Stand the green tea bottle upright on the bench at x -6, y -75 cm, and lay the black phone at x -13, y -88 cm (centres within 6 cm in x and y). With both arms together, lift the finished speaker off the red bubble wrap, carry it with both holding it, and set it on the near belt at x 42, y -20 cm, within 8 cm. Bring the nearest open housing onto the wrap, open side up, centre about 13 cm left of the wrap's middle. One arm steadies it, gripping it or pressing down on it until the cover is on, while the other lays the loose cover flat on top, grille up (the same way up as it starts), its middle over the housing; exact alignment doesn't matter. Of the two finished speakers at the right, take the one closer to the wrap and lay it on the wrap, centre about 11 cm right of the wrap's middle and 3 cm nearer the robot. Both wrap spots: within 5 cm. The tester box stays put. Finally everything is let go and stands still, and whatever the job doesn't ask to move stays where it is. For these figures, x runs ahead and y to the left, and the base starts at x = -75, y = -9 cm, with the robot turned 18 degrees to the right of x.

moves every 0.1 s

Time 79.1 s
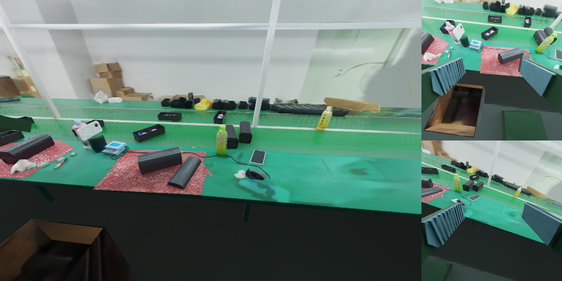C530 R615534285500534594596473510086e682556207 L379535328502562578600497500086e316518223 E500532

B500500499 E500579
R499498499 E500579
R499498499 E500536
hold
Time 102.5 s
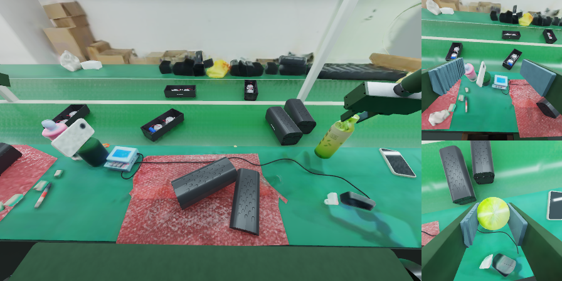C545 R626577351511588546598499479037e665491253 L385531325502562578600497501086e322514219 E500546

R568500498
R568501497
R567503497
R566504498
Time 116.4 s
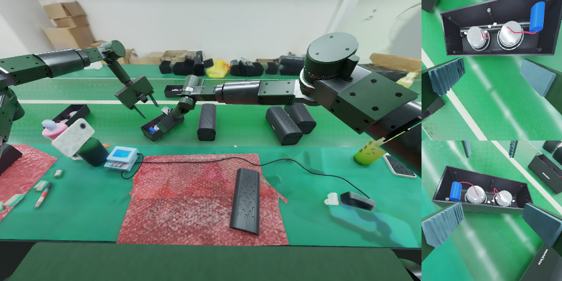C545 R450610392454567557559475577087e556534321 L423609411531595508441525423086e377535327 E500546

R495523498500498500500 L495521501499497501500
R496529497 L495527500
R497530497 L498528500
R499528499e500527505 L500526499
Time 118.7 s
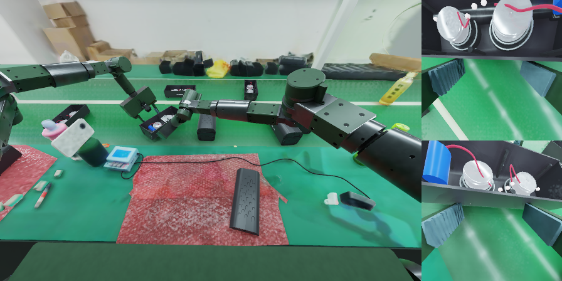C545 R446621393454569556559476577087e554547322 L424619408529596508445523420086e374537326 E500546

R501459494499497498500 L505459492499500497500
R504459485499497498500e514476503 L507460482499500497500
R507464477499497497500 L510465472498499496500
R511472466499496496500 L512473460498498495500
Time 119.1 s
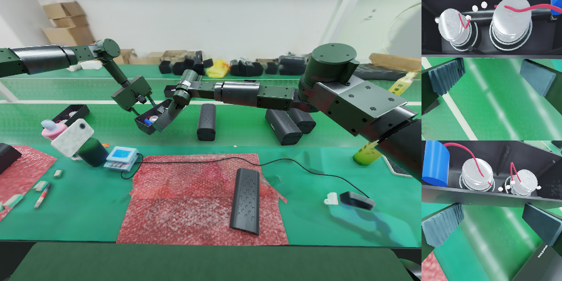C545 R449606385456573552556477580087e559536323 L426605399532594507448523418086e367528320 E500546

R514477457498496495500 L515479452497498494500
R515485454498496495500 L516487447497498494500
R515491452498495495500 L516492447497497494500
R515497453498495494500 L515497445497497493500
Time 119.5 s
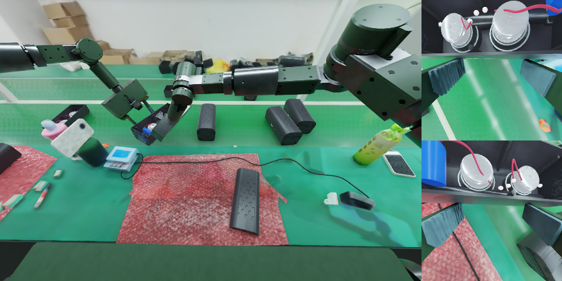C545 R455602364459579546550477583087e565525321 L431601377539592503454523414086e354523310 E500546

R515500453498494494500 L516500446497497492500
R514502452498494494500e507489498 L516504446497497493500
R514504453498494494500 L515505447498497493500
R513506453498494494500 L515507447498497492500
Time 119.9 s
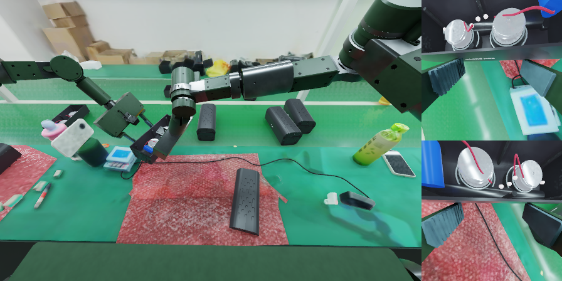C545 R462604343464584540543477587087e567519320 L437603354548588502461523411086e342524300 E500546

R514506453498494493500 L516508447498497492500
R513507452499494494500 L515509447498497493500
R513508452499494494500 L515508447498497493500
R513509452499494494500 L516510447498497493500
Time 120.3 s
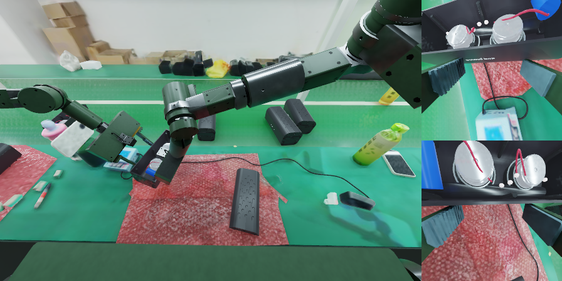C545 R469609323471589535535477591087e565515317 L443607332556583501469522408086e333527291 E500546

R512509452499494495500 L516511447499497494500
R512511453499495496500 L515512449500498495500
R511513454500495496500 L514513451500499495500
R507514464500496497500 L511514462500499496500
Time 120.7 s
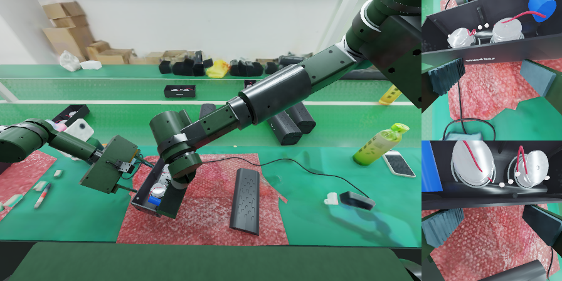C545 R474614304475592531530476592087e560512314 L448613311561579503474523406086e328531286 E500546

R504514474500496498500 L509515472500500497500
R501516487501497500500 L506516486
R498517496e494517506 L502518496e497520505
R497513500e497519508 L501515499e497520503
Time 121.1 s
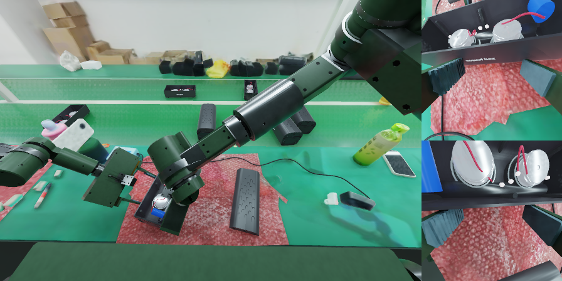C545 R476621299476592531529476593087e557515314 L450620306562578503475523406086e327536287 E500546

R496510500 L501511499
R496504500 L501505499
R497500500
R497499501 L502499500
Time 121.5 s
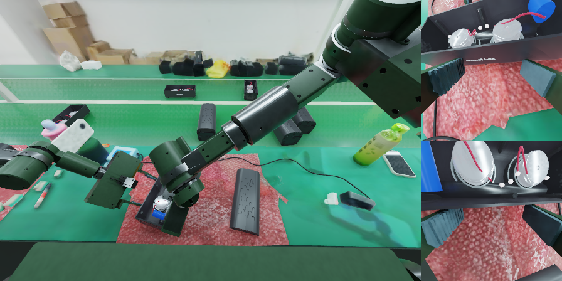C545 R476623299476592531529476593087e556518315 L450622306562578503475523406086e327539287 E500546

R497499500 L502499500
R497498500
R497498500
R496499500
R496499500
R506495498 L495498502
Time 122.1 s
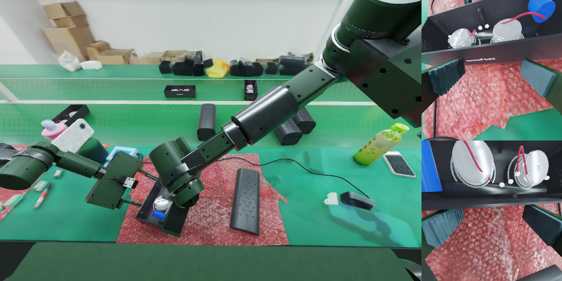C545 R476623298475592531528476593087e557517315 L450622306563578502475523406086e326539287 E500546

R515491496 L488498504
R512483499500500500500 L489492504
R508477501499502500500e516493503 L493486503
R517479502496509503500e526495508 L498477503499499501500
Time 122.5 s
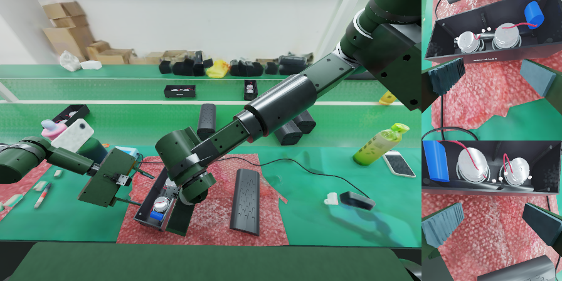C545 R480615298474592530530478593087e563514316 L447617307563577502474523406086e324537282 E500546

R529485503493515505500 L501471503497499501500e503484498
R535490504490520506500 L506469506495500503460e511477509
R537493505488524507500 L510471509494500504460
R536495505488526507500 L516477514493501505460
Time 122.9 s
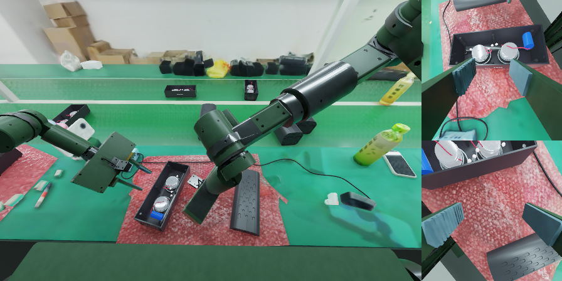C545 R495612299474593525559495580087e580513320 L450605310559580496474514405046e330528287 E500546

R535496504488527507500 L520482518491501506460
R534497504487528507500 L524489521489500507460
R533497504487528506500 L526495524489500508478
R533498504487528505500e543497498 L527500524489501508500
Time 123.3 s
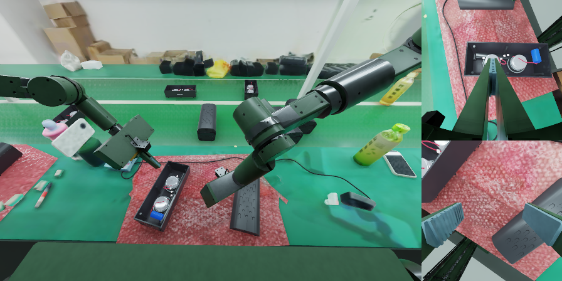C545 R510611299474595518587515548087e599514322 L460601320551585484473497404000e348517302 E500546

R533499504487528505500e544496496 L528502524489501508500
R535499505488528504500 L527502522490500506500
R536500504488527503500 L525502521492500505500
R537502504488526503500 L519502516495501504500
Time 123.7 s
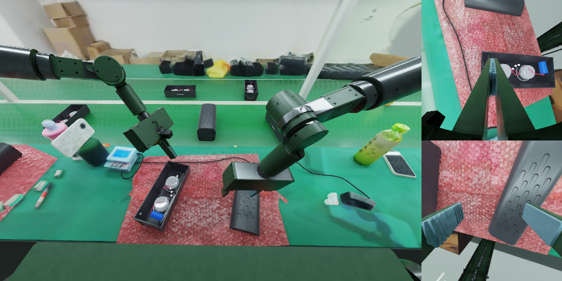C545 R525611300474596511597526506087e617515319 L470601330543586473474483405000e366516315 E500546

R538503505489525502500 L515502512497501503500
R531508504492519501500 L508501506
R522512503495513501500 L503501501e500508504
R511508501497506501500 Le496508502
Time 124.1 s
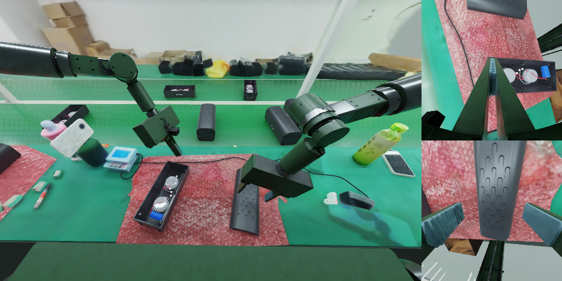C545 R536614301474596507594526479087e631518316 L474602332541586471474481405000e372517318 E500546

R503502501
R499499500e499496498
R499499500e498495499
hold
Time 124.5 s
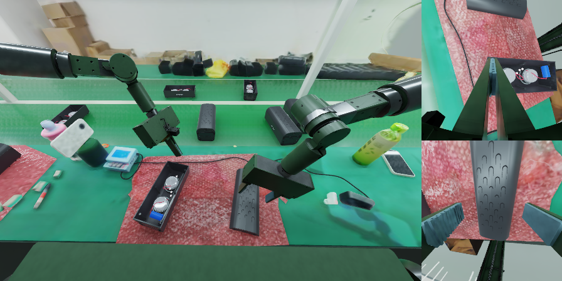C545 R536615301474596506594527478087e632518316 L474602332541586471474481406000e371518318 E500546

hold
hold
R499506501501499501500 L499506500
R497512502 L497512501500499499500
R498520501 L497515501
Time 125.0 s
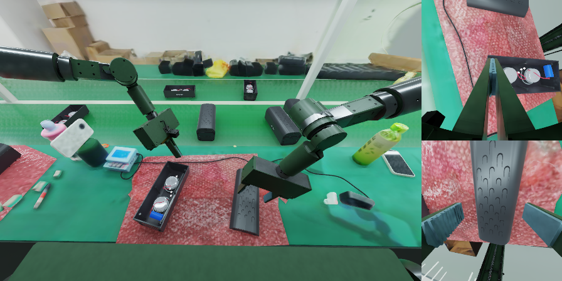C545 R536618302473596507594528479087e631520317 L473605332542586471474481405000e370520319 E500546

R499525500501500501500 L498516500
R499521500 L499515500
R498516499500500499500 L499513500
R496510500499500496500 L499510500
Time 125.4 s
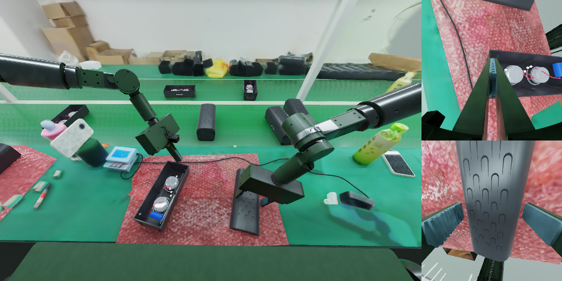C545 R535626302474596507594527479087e627524320 L472610332542586471474481405000e370522320 E500546

R494506501499500494500 L500509500
R495505500498500492500 L500507500
R497505500498499491500 L500506500
R498502500499500495492 L500505499
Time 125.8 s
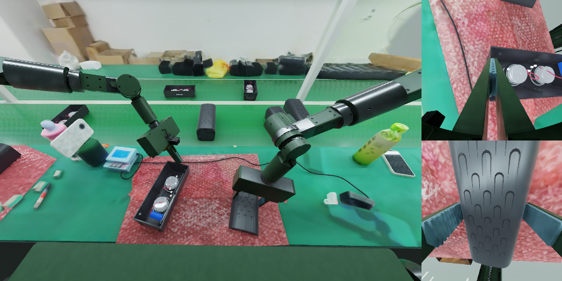C545 R533628302484599505596517479087e618523323 L472613332542586471474481405000e370524320 E500546

R499500499500500499492 L500505499
R500500500500500500493 L500503500
hold
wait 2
R500486500
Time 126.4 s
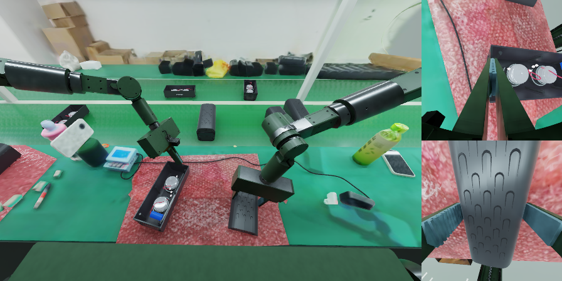C545 R533627302485599505596516479087e617522323 L472614332542586471474481405000e370524321 E500546

R500472500
R492461497 L500501500
R486456495
R472463489
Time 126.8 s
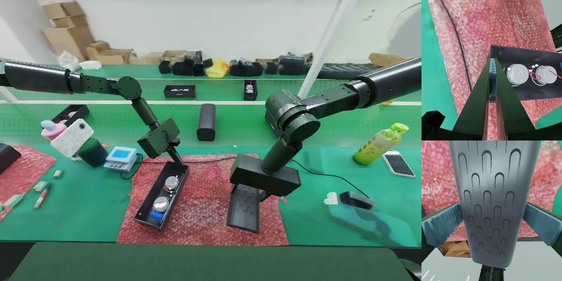C545 R529612300485599505596516478087e614514319 L472614332542586471474481405000e370524321 E500546

R460472484500501500490
R449484479e441478494
R443492478500501500490e434481492
R440495483
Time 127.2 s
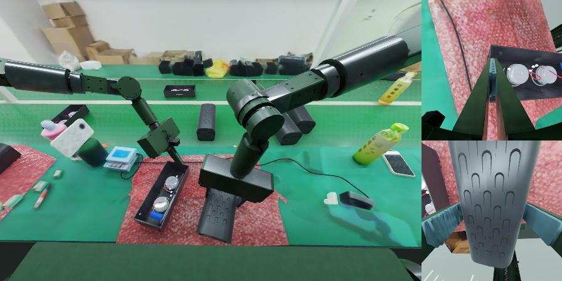C545 R507605293484599505596516476087e592507317 L472614332543586471474481405000e370524321 E500546

R438496487
R438497494500500499490
R437497499499501499490
R438497504e448506486
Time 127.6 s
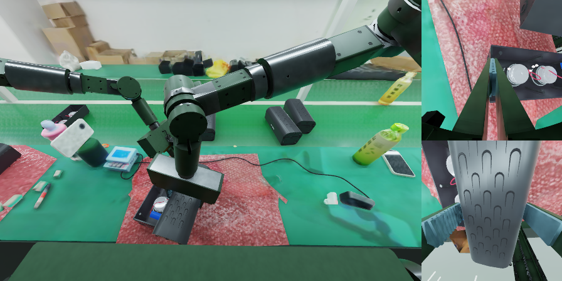C545 R480603293485599505596516475087e567508314 L472614332543586471474481405000e370524321 E500546

R440498506e451508484
R453500506
R465502503500501500490
R482510504
